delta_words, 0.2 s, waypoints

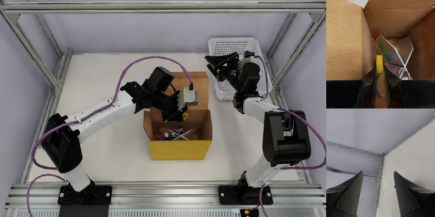R 183 699 640, -45 2 89, 31 94 13, 56. L 65 750 410, 77 63 -1, 0 -2 -100, 8. Camera 954, -1 86 51, 100 1 0

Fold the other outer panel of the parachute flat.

R right 0 tipaway 0 open 1 L left 1 tipaway 1 close 8
